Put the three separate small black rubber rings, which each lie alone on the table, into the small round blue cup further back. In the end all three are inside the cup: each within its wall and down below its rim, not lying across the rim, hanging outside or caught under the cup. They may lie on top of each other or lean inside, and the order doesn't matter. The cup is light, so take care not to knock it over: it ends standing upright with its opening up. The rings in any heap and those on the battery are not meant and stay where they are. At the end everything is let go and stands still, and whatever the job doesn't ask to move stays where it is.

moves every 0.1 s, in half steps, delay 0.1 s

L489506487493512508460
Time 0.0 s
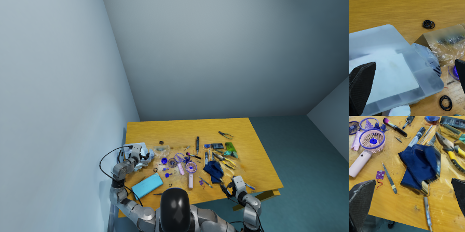C549 R572705311468561573593504537082e582701247 L446713355521563575597494478083e426700288

L478512475485524517460
L462520462480530525463
L455526457478530527482
L457532453476532527493
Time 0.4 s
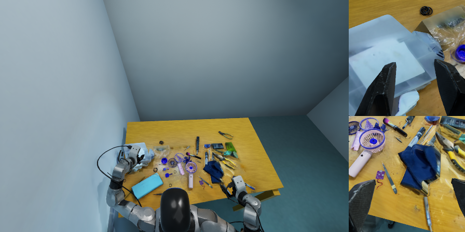C549 R572705311468561573593504537082e582701247 L441715349526572565593501462032e425695284

L457530453476534527500
L455532451476534527500
L453532451478534527500
L453530451478534525500
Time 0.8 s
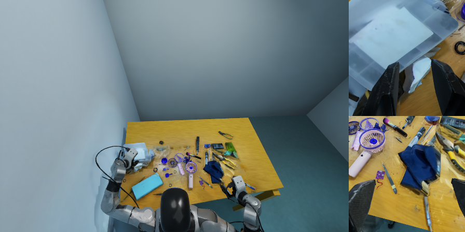C549 R572705311468561573593504537082e582701247 L434719341526583549582507443032e423690278

L453526453478534525500
L451522453478534525500
L449520453480534527500
L449520451480534527500
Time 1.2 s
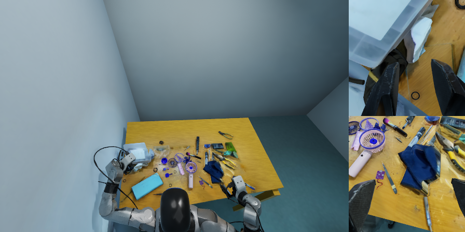C549 R572705311468561573593504537082e582701247 L427723333523592532566509426032e423688274

L449522451478532525500
L451524451478532525500
L451526453480532525500
L466516468487520517500
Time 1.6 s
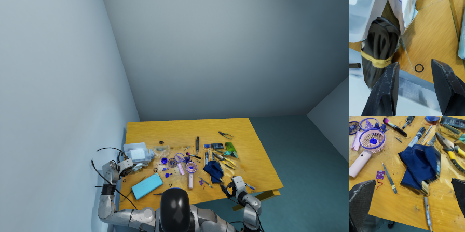C549 R572705311468561573593504537082e582701247 L419727324515598516548508412032e422688272

L474520474487518515500
L475526478487518513500
L475530476487518515500
L481518485491510509500
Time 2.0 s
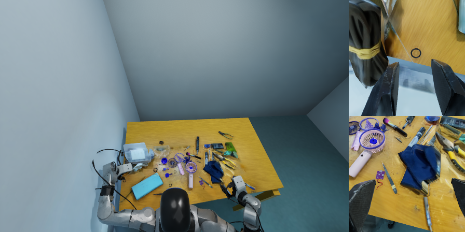C549 R572705311468561573593504537082e582701247 L416731321508599507536504407032e422688271

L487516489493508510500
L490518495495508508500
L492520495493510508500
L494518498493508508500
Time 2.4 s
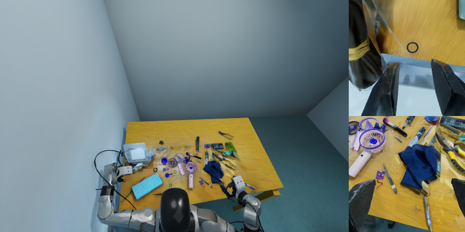C549 R572705311468561573593504537082e582701247 L414734319504600503529502404032e422689271

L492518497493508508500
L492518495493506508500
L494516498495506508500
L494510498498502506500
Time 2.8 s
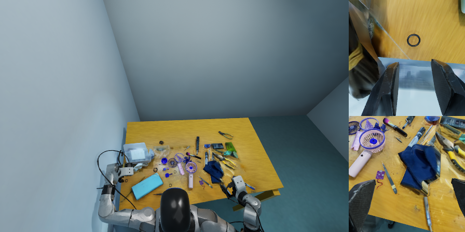C549 R572705311468561573593504537082e582701247 L414737319500600500524500403032e422690272

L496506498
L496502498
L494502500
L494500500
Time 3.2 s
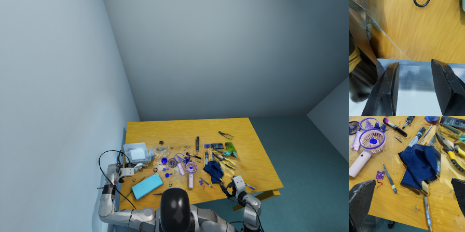C549 R572705311468561573593504537082e582701247 L414737319499600499523500403032e422690272

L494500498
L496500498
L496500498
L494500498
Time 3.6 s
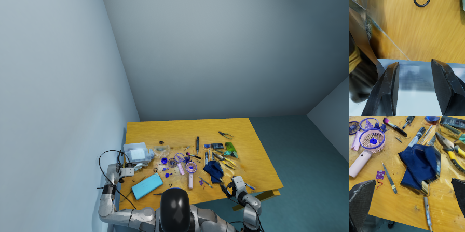C549 R572705311468561573593504537082e582701247 L414737319499600499522500403032e422690272

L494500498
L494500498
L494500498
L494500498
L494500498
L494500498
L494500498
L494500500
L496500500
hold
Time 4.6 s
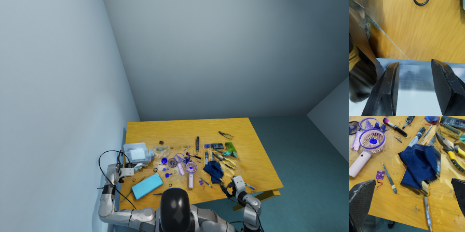C549 R572705311468561573593504537082e582701247 L414737319499600499523499403032e422690272

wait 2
L526498504500508500500
L546500505500516500500
L550498505500518500500
L546500507502514500500
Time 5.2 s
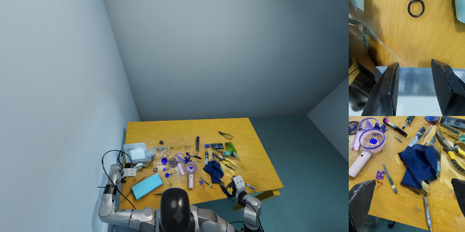C549 R572705311468561573593504537082e582701247 L419738319499600498517498401032e422690272

L540502509502512500500
L536504508502510500500
L528502508502510500500
L524500508502508500500
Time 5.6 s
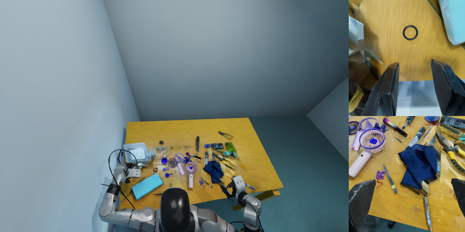C549 R572705311468561573593504537082e582701247 L425739319499600498511498401032e422690273

L522500507502508498500
L522500507504506498500
L520500507504506500500
L522500507502506500500
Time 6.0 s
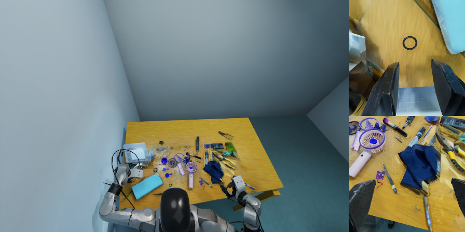C549 R572705311468561573593504537082e582701247 L428739320499600499508499400032e422691274

L514498507
L508498505
L504496504
L504496504
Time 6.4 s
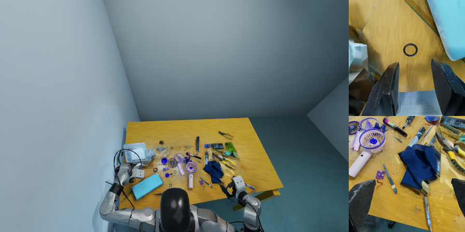C549 R572705311468561573593504537082e582701247 L429740320498600499507499400032e422691274

L502496504
L502496504
L502496504
L502496504
L502496504
L502496504
L502496504
L502496504
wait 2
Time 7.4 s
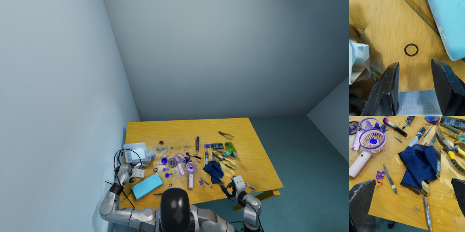C549 R572705311468561573593504537082e582701247 L429739320498600499506500400032e422691274

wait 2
L502508500
L502516500
L502520500
L502522498
L500524496
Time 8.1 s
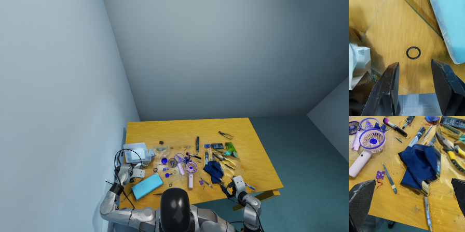C549 R572705311468561573593504537082e582701247 L430741321499600500506500400032e422691275

L500520496
L500520496
L500520496
L500520496
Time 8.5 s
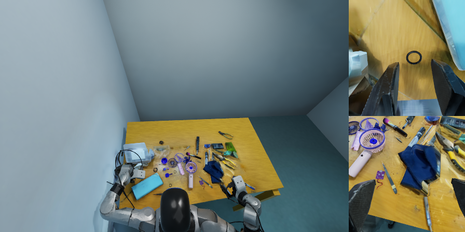C549 R572705311468561573593504537082e582701247 L430744321499600500506500400032e422692275

L500518496
L500516496
L500514496
L500510496498500500480
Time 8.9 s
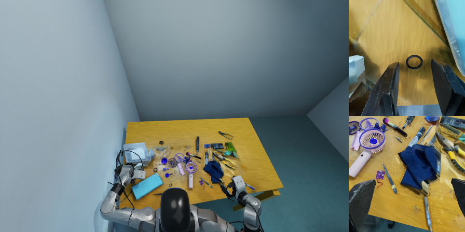C549 R572705311468561573593504537082e582701247 L430746321499600500506500400032e422693275

L498508496498500500480
L498506496498500500490
L498506496498500500494
L498506496498498500494
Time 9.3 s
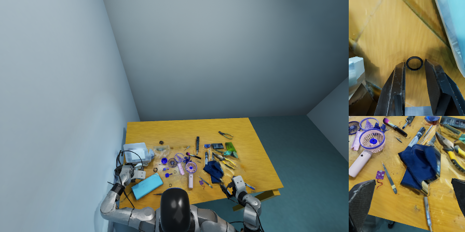C549 R572705311468561573593504537082e582701247 L430746321499600500506500400018e422693275

L498506496498498500494
L498506496498498500504
L498506496
L498506496
L498506496
L498506496
L500506496
L500506496
L500506496
L500478496
L500450496498502500500
L519422509
L538410527
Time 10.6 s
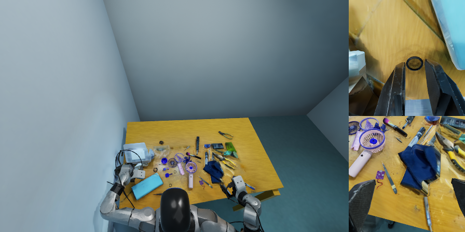C549 R572705311468561573593504537082e582701247 L431740321499600499506499400018e423691277

L554438540
L556484530492498499500
L559520524486498499500
L562504538
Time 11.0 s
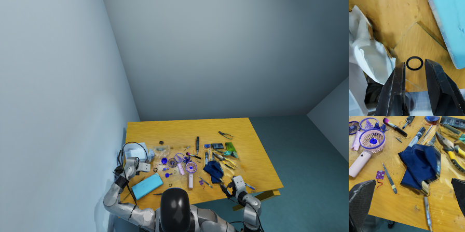C549 R572705311468561573593504537082e582701247 L441732329499600500503500400018e427687286

L563496544
L561494546e546480557
L561494546e551476553
L561496544498498500500
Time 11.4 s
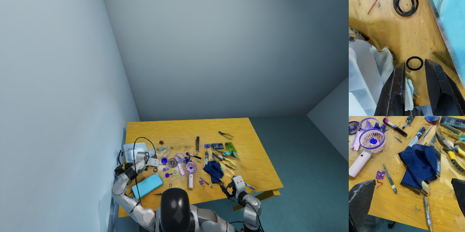C549 R572705311468561573593504537082e582701247 L454732338498600501503501400018e435687297

L561502544
L561496548
L561490550502498500500
L553488546e566480530
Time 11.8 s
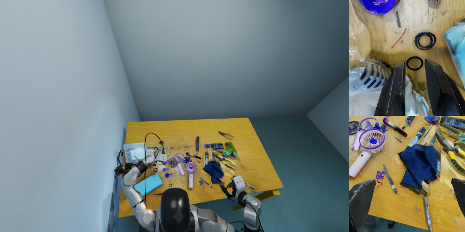C549 R572705311468561573593504537082e582701247 L466734345498600498503498400018e445686305

L536488534e551476517
L526498526
L523506522502500498500
L525506522
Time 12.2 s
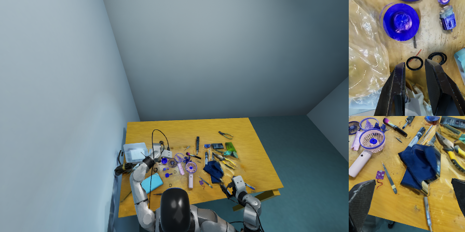C549 R572705311468561573593504537082e582701247 L472734350498600498502498400018e454685309

L519502519
L519500515
L515498513e528490504
L513498513e526488502
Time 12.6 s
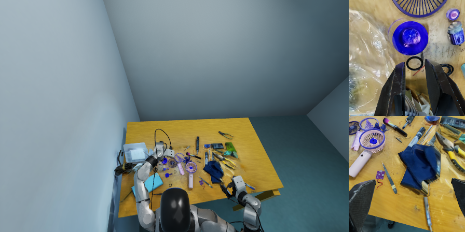C549 R572705311468561573593504537082e582701247 L476736353499600499502499400018e459686311

L511498511
L509498513
L507494512
L503494508
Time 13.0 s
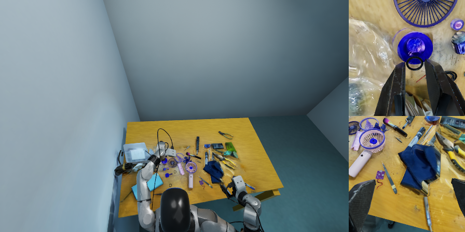C549 R572705311468561573593504537082e582701247 L478737354499600499502499400018e462686312

L498492504
L498492502
L498492502
L498492502
L498492500
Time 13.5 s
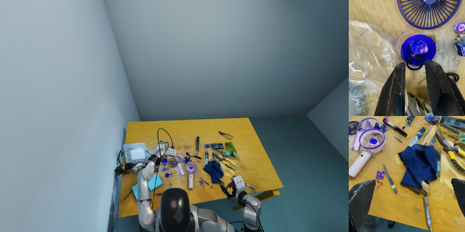C549 R572705311468561573593504537082e582701247 L478737355500600499503499400018e463687312

L498492500
L500492500
L498492502
L498492504
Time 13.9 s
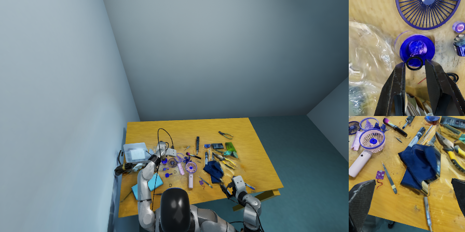C549 R572705311468561573593504537082e582701247 L478737355499600499502499400018e463687312

L498492502
L498490502
L498492502
L498490502
L498490504
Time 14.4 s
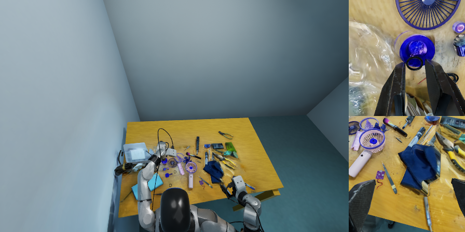C549 R572705311468561573593504537082e582701247 L478738355499600499502499400018e463687312

L498492502
L498490502
L498492502
L498490502
L498490504
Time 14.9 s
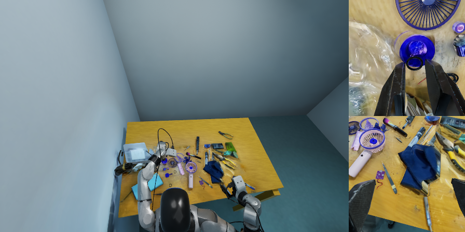C549 R572705311468561573593504537082e582701247 L478738355499600499502499400018e463687312

L498490504
L498490502
L498492502
L500492502
L498492502
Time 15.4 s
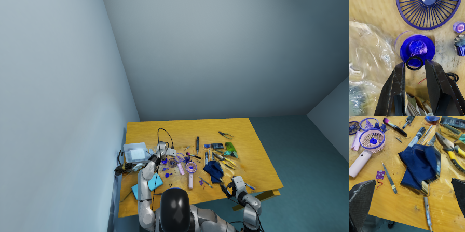C549 R572705311468561573593504537082e582701247 L478737355500600499503499400018e463687312

L498492502
L498492502
L498492502
L498492502
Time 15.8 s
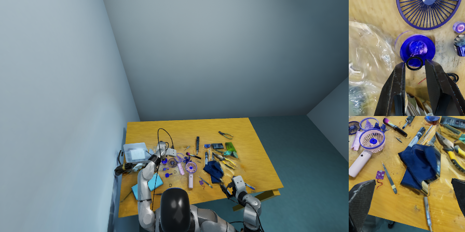C549 R572705311468561573593504537082e582701247 L478737355500600499502499400018e463687312

L502498496
L505506492
L505510492
L502510496
L502504500
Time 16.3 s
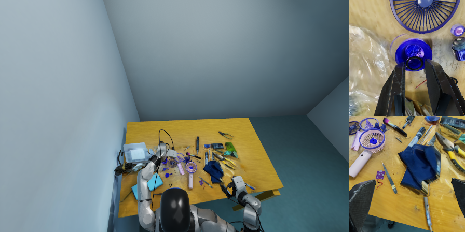C549 R572705311468561573593504537082e582701247 L479740353499600499502499400018e462687312

L502500502
L502494502502500500514
L502492502502500500508
L502492502
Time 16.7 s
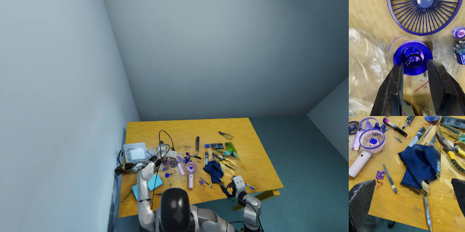C549 R572705311468561573593504537082e582701247 L479741353499600499502499400028e462688312

L502492502
L502490502
L502490502
L502490504
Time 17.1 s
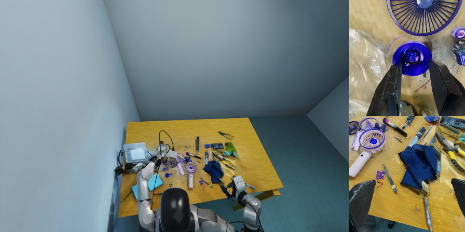C549 R572705311468561573593504537082e582701247 L479742353499600499502499400026e461686311

L505466492502502500500
L507442482
L519448455500504500505e485438479
L526468434500504500505e481442477
L523488419
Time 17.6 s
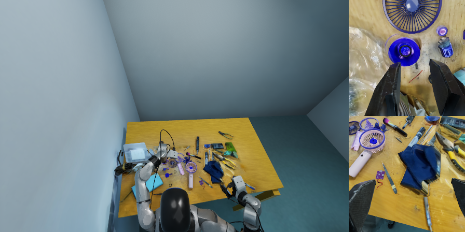C549 R572705311468561573593504537082e582701247 L482734347499600501500501400030e459681309

L522498415
L529494418500502500500
L531492418
L522492445
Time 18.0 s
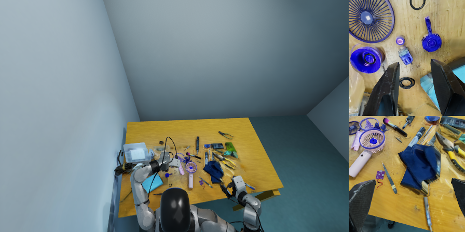C549 R572705311468561573593504537082e582701247 L485734333499600499501499400031e456676307

L520492445502504500500
L522490441
L525492429
L518494443
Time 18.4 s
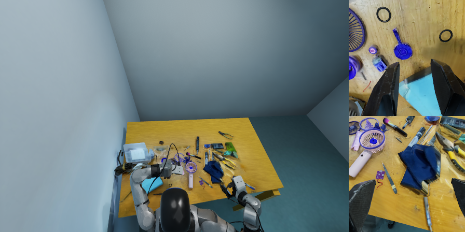C549 R572705311468561573593504537082e582701247 L489734323499600500500500400031e456675306

L513506457e510494501
L510514471e510490499
L510520473498502500500
L507520478
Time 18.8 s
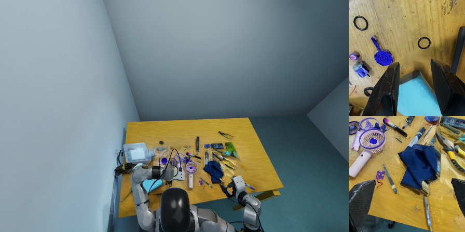C549 R572705311468561573593504537082e582701247 L491736317499600501499501400031e457676307

L505516482
L505512484e508486495
L505510486e510480493
L503514486498502502500
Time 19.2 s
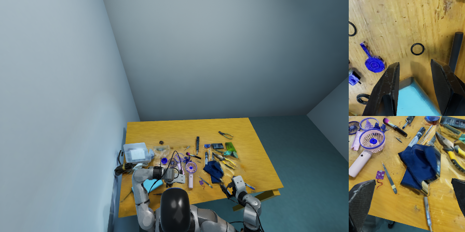C549 R572705311468561573593504537082e582701247 L492738315499600501499501400031e458676307

L503516486
L503510490
L501504492
L500502494
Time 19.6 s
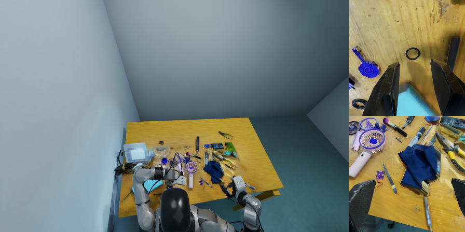C549 R572705311468561573593504537082e582701247 L492740313498600500498500400031e459675307

hold
hold
hold
L498508500
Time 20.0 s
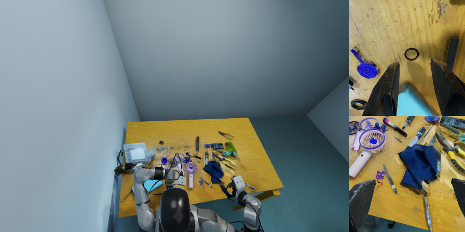C549 R572705311468561573593504537082e582701247 L492740313498600500498500400031e459675307

L496514502
L498514502
L498514504
L500514504
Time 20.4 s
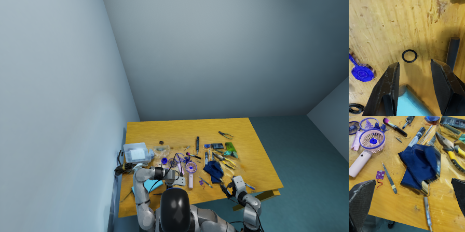C549 R572705311468561573593504537082e582701247 L492743312498600499498499400031e459676308

L500512502
L500510502e502494498
L500510502e502494498
L500510500
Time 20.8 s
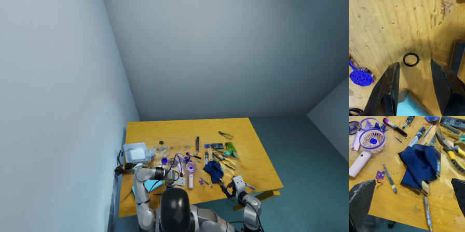C549 R572705311468561573593504537082e582701247 L491745313498600500498500400031e460677308

L500510500
L498510500
L498508500
L500504500500502500481
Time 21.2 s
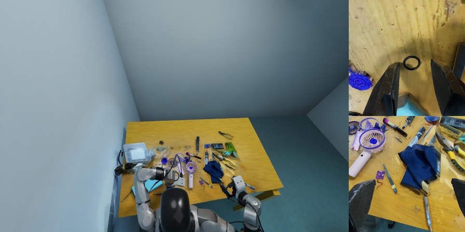C549 R572705311468561573593504537082e582701247 L491746313498600499498499400031e460677308

L500504500500502500481
L498504502500502500489
L498504502502500500494
L498504502502500500494
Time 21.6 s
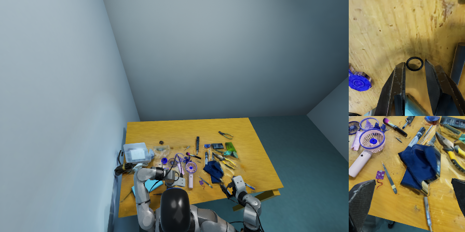C549 R572705311468561573593504537082e582701247 L492746312498600499498499400018e460677308

L498504502502500500494
L498504502500500500504
L498504502
L498504502
L498504502
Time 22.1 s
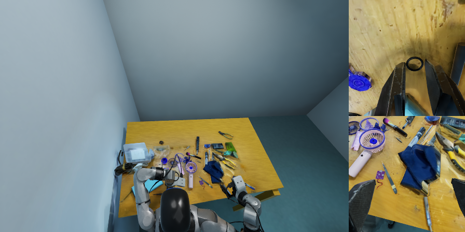C549 R572705311468561573593504537082e582701247 L492746312499600499498499400018e460677308

L498504502
L498504502
L498504502
L498504502
L498480502502502500500
L498456502502504500500
L495428518
L494414534500506500500
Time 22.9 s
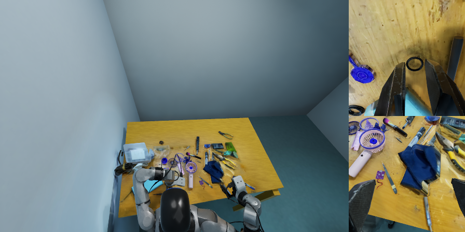C549 R572705311468561573593504537082e582701247 L491740313498600499496499400018e459674306

L484438561
L479466577504504500500
L477488579
L475492583504504500500
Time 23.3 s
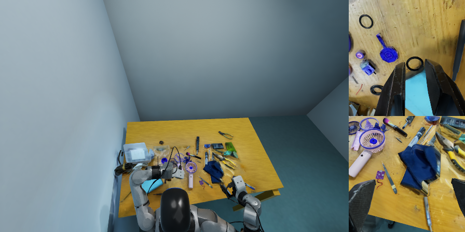C549 R572705311468561573593504537082e582701247 L488733323499600498494498400018e457671304

L473494584504504500500
L473496582504504502500
L473496582504504502500
L475496581504504502500
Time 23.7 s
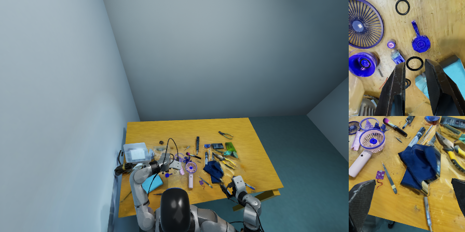C549 R572705311468561573593504537082e582701247 L485733336499600497492497400018e457673306

L475496575
L480494555
L483500543
L486506535504502502500
